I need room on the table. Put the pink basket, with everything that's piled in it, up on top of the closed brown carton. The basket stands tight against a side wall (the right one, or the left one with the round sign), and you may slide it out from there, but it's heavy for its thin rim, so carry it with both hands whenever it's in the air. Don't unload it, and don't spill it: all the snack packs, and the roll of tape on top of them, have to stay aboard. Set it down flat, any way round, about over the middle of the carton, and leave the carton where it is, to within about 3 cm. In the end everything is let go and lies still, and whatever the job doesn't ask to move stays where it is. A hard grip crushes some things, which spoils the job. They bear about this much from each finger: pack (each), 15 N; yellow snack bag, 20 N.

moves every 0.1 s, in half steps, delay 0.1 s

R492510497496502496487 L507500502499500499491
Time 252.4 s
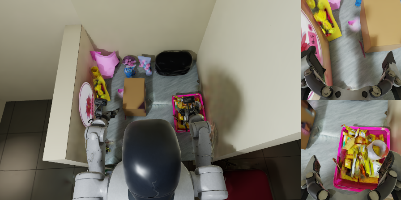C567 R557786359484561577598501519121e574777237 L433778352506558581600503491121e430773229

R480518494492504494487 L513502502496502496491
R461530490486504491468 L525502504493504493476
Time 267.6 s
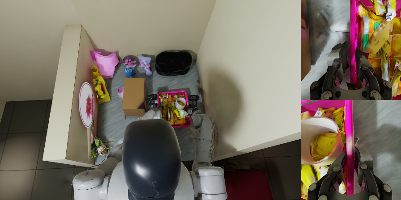C567 R567829372478573565597524506013e572777253 L514829371515580558597477507011e458762273

R498460504 L501460507
R500454506 L504454507
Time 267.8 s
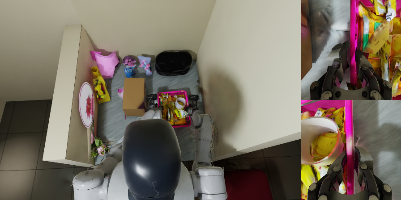C567 R567826372478573565597524506013e572777253 L514826371515580558597477506011e456762273

R498454504 L503454506
R500454506 L503454506
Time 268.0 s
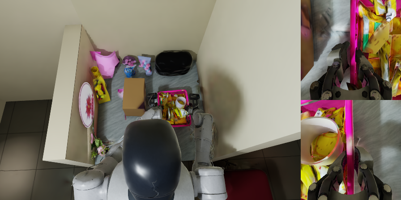C567 R567822372478573565597524506013e572777253 L514822371515580558597477506011e455762274

R500456506 L504456507
R500464506 L504464507
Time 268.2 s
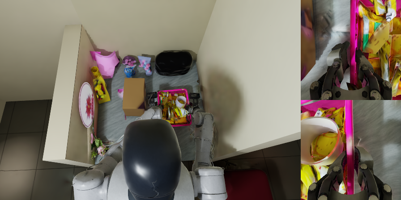C567 R567819372478573565597524506013e572777253 L514819371515580558597477506011e454762274

R500468506 L504468507
R500480503 L504480504
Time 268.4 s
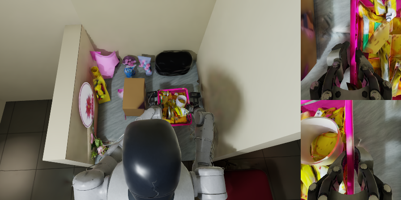C567 R567817372478573565597524506013e572777253 L514817371515580558597477506011e453762274

R498486504 L503486506
R498490504 L501490504
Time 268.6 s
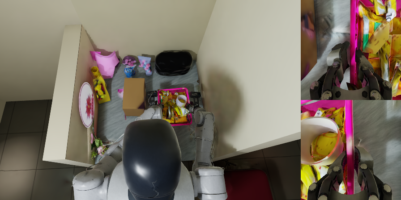C567 R567816372478573565597524506013e572777253 L514816372515580558597477506011e453762275

R498490504 L503490503
R498492504 L504492504
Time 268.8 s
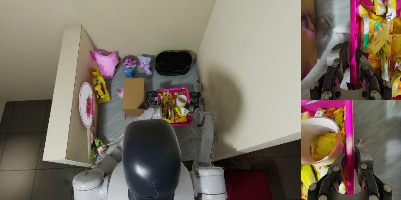C567 R567816372478573565597524506013e572777253 L514816372515580558597477506011e453762275

R500492503 L504492504
R500492503 L503494503
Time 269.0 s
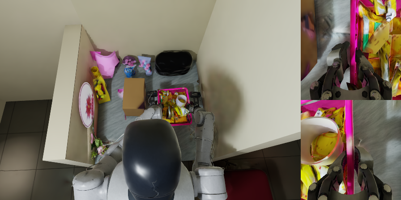C567 R567816373478572565597524506013e572777253 L514816372515580558597477506011e453762275

R500494503 L503494503
hold
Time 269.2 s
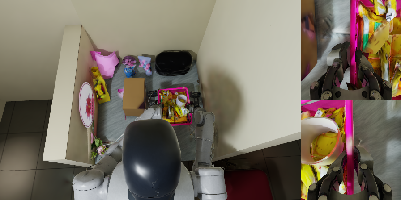C567 R567815373478572566597524506013e572777253 L514815372515580559597477506011e453762275

hold
hold
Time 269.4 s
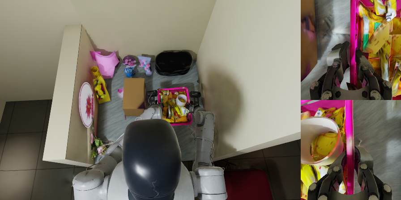C567 R567815373478572566597524506013e572777254 L514815372515579559597477506011e453762275

hold
R499492501 L500492500
R497486503 L500486503
R495468510 L497468508
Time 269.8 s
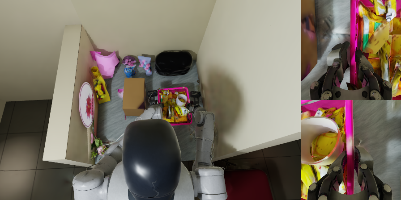C567 R567814373478572566597524506013e572777254 L514814372515579559597477506011e453762275

R494456514500498500490 L495456510
R491436522 L492436515500498500490
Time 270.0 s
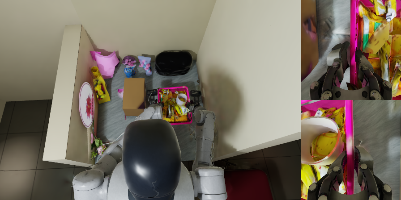C567 R566810374477572565597524507013e572776256 L513810373515580559597477506011e452761277

R489426524500496500490 L491428517500496500490e499488517
R485416531 L487416521e502486517
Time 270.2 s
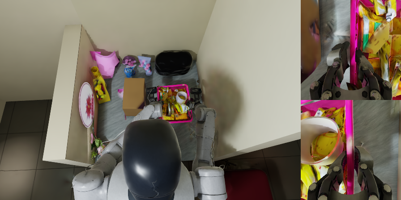C567 R565803376476573564597525507013e573776260 L512803375513580559597478507011e452759279

R482410533503496500490 L485412522501496499490
R472410537504494499490 L475412523501494499490
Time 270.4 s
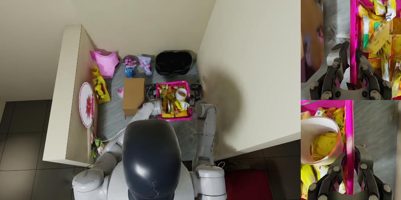C567 R564794379476573564597525509013e573774265 L511794377513580559597478509011e451757281

R465412538503492500490e519474562 L468414524501494499490
R445430541501490499490e516472561 L447432522501492499490e487490515
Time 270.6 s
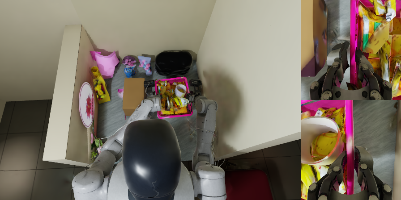C567 R561788381475572564596525511013e573773269 L508788378512580559597478510011e450756283

R429448541501488499490 L431450520501488499490e484500504
R412470535500486500490 L418472511499486499490
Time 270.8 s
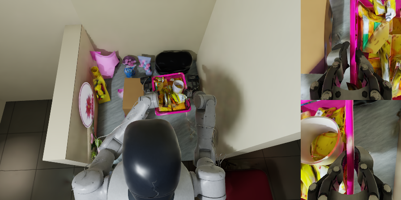C567 R556781386472572564596524514013e574770275 L503781381510579561597478513011e448755285

R406482531500486500490 L409484505499486499490
R399490526500486500490e482478539 L405490501499486499490
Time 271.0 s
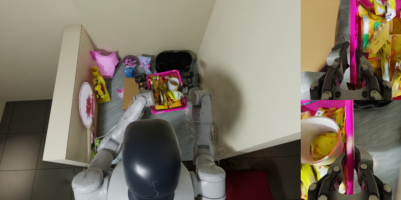C567 R545778390469572562595524520013e572767281 L492778382507579561596478519011e443755285

R397494525500488500490e483476538 L404494500499486499490e480522475
R400498522499486499490 L407500497499486499490e490526469
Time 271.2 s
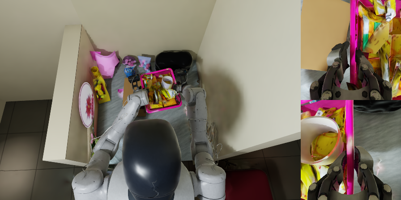C567 R535777392466572561594524524013e569765284 L482777382503579561595478523011e440757283

R400500522499486499490 L408504493499484499490
R397502522500486500490 L407504494499486499490
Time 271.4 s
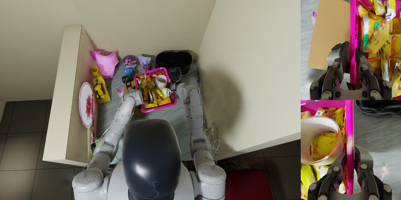C567 R525777394463572559593524529013e566763288 L474777382501579561593478528011e438759280

R396502520500486500490 L405504495499486499490
R405506518499488501490 L411508498499488499490e489516477
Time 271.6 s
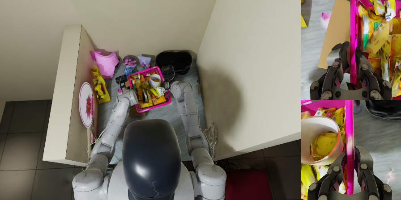C567 R518777396461572558592524532013e563761290 L467777381499579561592478531011e436760279

R409506517500490500490 L418510500500490500490e498516477
R422510516500494500490 L429514500499492499490
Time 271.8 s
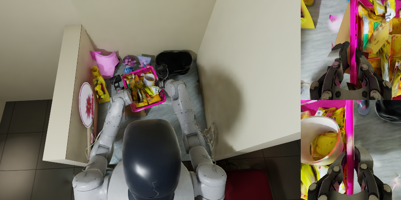C567 R507778398458572556590524536013e558758293 L456778382496579561591478535011e434761276

R429512515500496500490e471474522 L436516505499494499490
R444516511e477480516 L449520507
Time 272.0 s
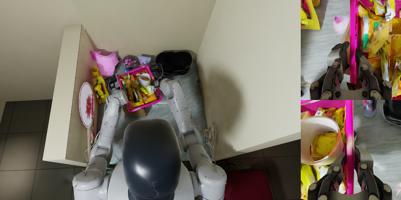C567 R500779400457572555589524537013e555756295 L450779382495579561590478537011e432762275

R457520510 L459524506
R467522506 L469524505
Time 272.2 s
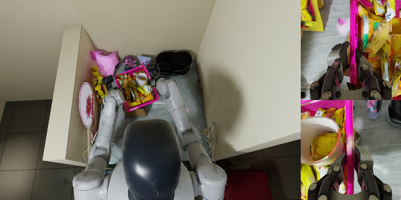C567 R496781401457572555589524538013e553754296 L446781383495579561590477537011e431762275

R473520503 L476522503
R483518502 L484520501
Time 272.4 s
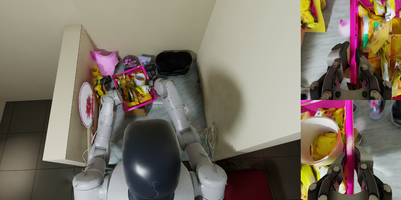C567 R494783402457572555589524538013e551754296 L444783384495579561590477537011e431762274

R487516501 L489518500
R492512500 L493516498
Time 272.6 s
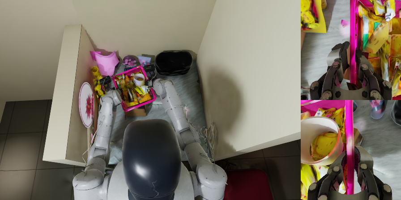C567 R493785402457572555589524538013e551753297 L443785384495579561590477537011e431763274

R493510498 L496514498
R496508498 L496510498
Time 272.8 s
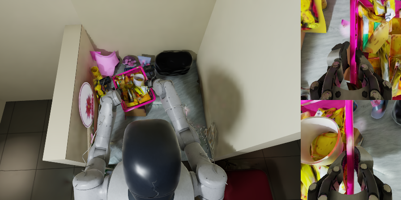C567 R492785402457572555589524538013e550753296 L443786384495579561590477537011e431763273

R496506498 L496508498
R496504498 L497506497
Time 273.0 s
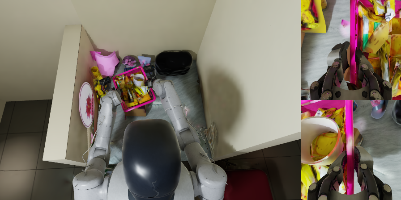C567 R492786402457572555589524538013e550754296 L443786384495579561590477537011e431763273

R496504498 L497506497
R496504498 L497506497
R496502498 L497504497
R496502498 L499504499
hold
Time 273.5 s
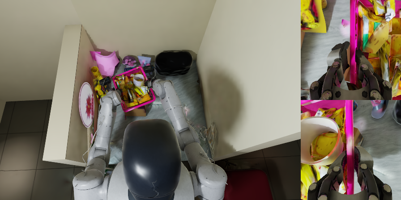C567 R492786402457572555589524538013e550754296 L442787384495579561590477538011e431763273

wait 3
R499502499 L500502500
R499504499 L500506500
R500506500 L500506500
R500506500 L500506500
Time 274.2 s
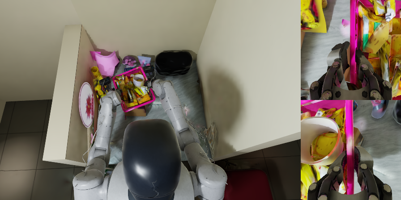C567 R492787402457572555589524538013e550754296 L442787384495579561590477538011e431763273

R500508500 L500506500
R501508499 L501508499
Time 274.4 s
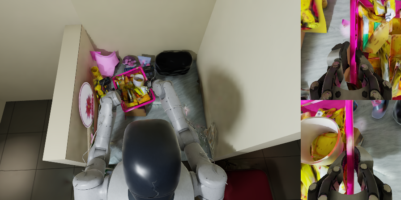C567 R492787402457571555589524538013e550754296 L442787384495579561590477537011e431763273

R501510499 L501508499
R500500500 L500500500
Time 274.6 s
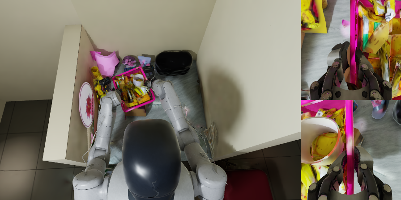C567 R492787402457571556589524538013e550754296 L442787384494579561590477537011e431763273

hold
hold
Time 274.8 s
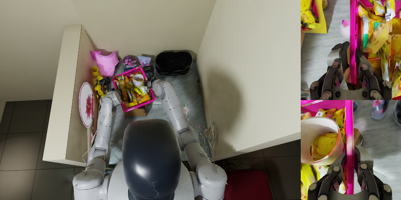C567 R492787403457571555589524538013e550754296 L442787384495579561590477538011e431763273

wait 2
R503502500500500500514 L497502497500500500514
R504502502500500500510 L493502496500500500512
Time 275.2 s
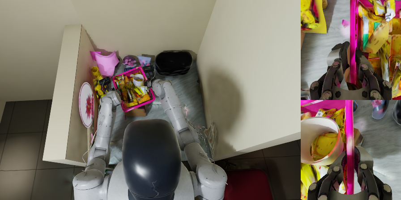C567 R492787403457571555589524538014e550753296 L442787384495579561590477537012e431763273

R510494496501500501508 L495492491501500501509
R516486491 L496484484
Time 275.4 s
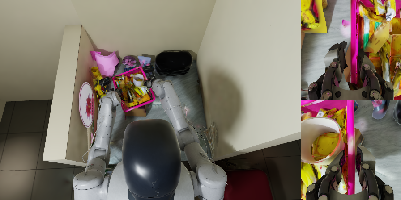C567 R491785402456571555589525539022e550754296 L441786384495579561590477537021e430764272

R528472480506502500500 L500466473506498503500
R534462471510504499500 L501454466508498506500
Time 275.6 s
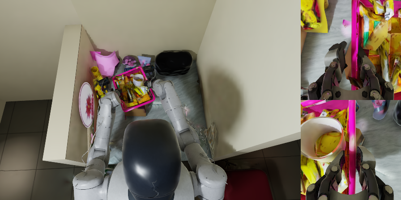C567 R492782400456570556589525539022e552756294 L441783381494578562590477538021e429764271

R539454466517506501507 L501444458512498510507
R544452462523506501507 L500440453516496515507
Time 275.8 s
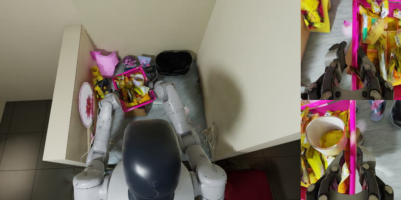C567 R495776397456566561589523539024e555760291 L441777377490575566590479538023e427765268

R542458463526506498510 L502446455519496518512
R539464469526506498507 L501452460521498519509e516522458
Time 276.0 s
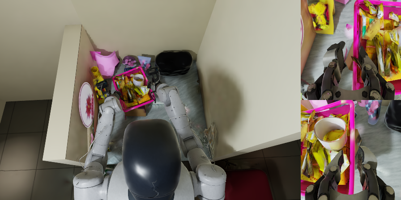C567 R499771393457560568590520539030e558764286 L440771373484569571590482538030e427767265

R528476477521504499508 L502470470515498516509e532522461
R523488484517504498505 L505482479511498509505
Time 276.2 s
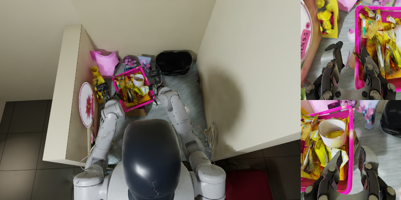C567 R501767391458554573590517540035e560767282 L440767370479563575591485538036e428768261

R514500492509504497500 L502492490506498503500
R511506498 L502498496e512504492
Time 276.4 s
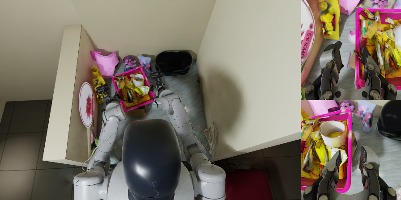C567 R502766390459551576591515539037e561768280 L440766369478561576591486538038e430769259

R508506500 Le512504495
R508506500
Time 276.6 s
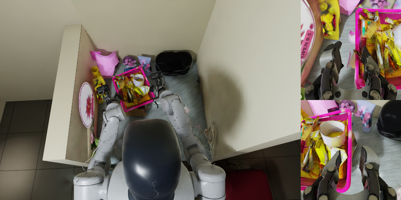C567 R502766390459551576591515539037e562768280 L441766369478561576591486538038e431769259

R507506502
R508506503
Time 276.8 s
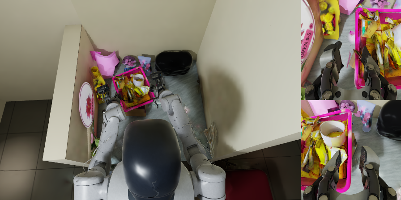C567 R502766390459551576591515539037e562769280 L441766369478561576591486538038e431770259

R507504502
R504504502
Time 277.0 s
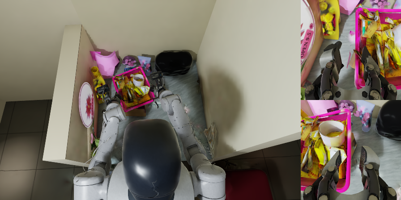C567 R503766390460551576591514539037e562769280 L441766368478561576591486538038e431770259

hold
hold
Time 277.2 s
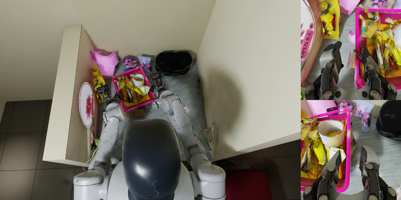C567 R503767390460551576591514539037e562769280 L441766368478561576591486538038e431770259

hold
hold
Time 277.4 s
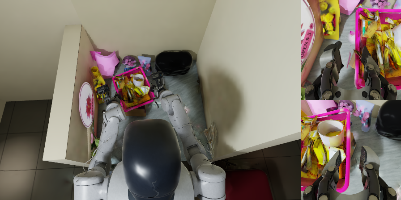C567 R503767390460551576591514539037e562769280 L441766368478561576591486538038e431770259

hold
hold
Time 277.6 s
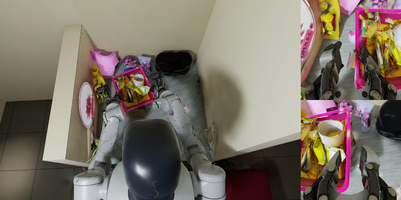C567 R503767390460551576591514539037e562769280 L441766368478561576591486538038e431770259

hold
hold
